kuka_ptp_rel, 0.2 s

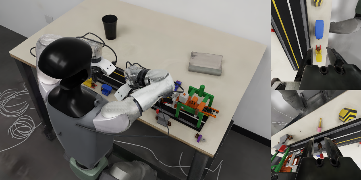R joints -97 -38 102 -11 1 16 60, 284 -47 51, 21 -5 -98, 40 92 3, 26. L joints -88 66 -86 -19 -24 58 -68, 260 156 76, 0 1 -100, -100 -1 0, 37. Camera -354 -464 923, 56 39 -73, 57 -82 0

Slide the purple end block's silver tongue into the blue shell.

R: PTP_REL {A1 1.45, A2 1.83, A3 -1.26, A4 1.60, A5 1.48, A6 2.02, A7 1.40}
R: GRIP(26.5)
L: PTP_REL {A1 -0.05, A2 0.14, A3 -0.05, A4 -0.24, A5 0.23, A6 -0.47, A7 -0.29}
L: GRIP(37.2)
